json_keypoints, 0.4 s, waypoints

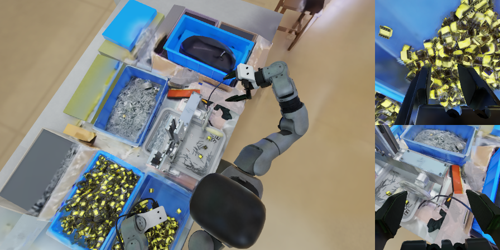R 173 -341 263, 68 43 -59, 52 -85 -3, 82. L 191 222 102, -13 8 -99, -79 59 15, 35. Camera 146 -6 853, 13 -23 -96, -86 -50 0
{"right": {"points": [90.6, -392.9, 333.5, 146.2, -297.6, 264.2, 199.0, -384.6, 261.6]}, "left": {"points": [206.3, 212.2, 220.8, 168.9, 238.5, 106.5, 212.3, 206.0, 98.0]}}

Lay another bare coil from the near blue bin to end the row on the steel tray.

{"right": {"points": [90.6, -392.8, 333.5, 146.2, -297.5, 264.1, 199.0, -384.5, 261.5]}, "left": {"points": [206.8, 220.7, 217.7, 167.9, 250.8, 104.7, 212.5, 218.6, 94.6]}}
